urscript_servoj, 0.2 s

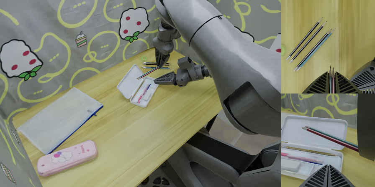R joints -86 -18 -11 -125 3 -41 24, 527 -30 24, 70 55 -46, 62 -79 1, 0. L joints -36 -8 124 -62 -68 52 -42, 561 -80 88, 13 -5 -99, -99 -2 -13, 10. Camera 8 511 722, 53 -44 -73, -63 -77 1
servoj([-1.4969, -0.3202, -0.1882, -2.1799, 0.0602, -0.7074, 0.4131]) # right
rq_move(255) # right
servoj([-0.6314, -0.1402, 2.1561, -1.0793, -1.1935, 0.8990, -0.7379]) # left
rq_move(233) # left

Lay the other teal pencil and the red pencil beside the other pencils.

servoj([-1.4993, -0.3219, -0.1878, -2.1794, 0.0605, -0.7107, 0.4143]) # right
servoj([-0.6304, -0.1445, 2.1335, -1.1164, -1.0548, 0.7870, -0.7981]) # left
rq_move(241) # left
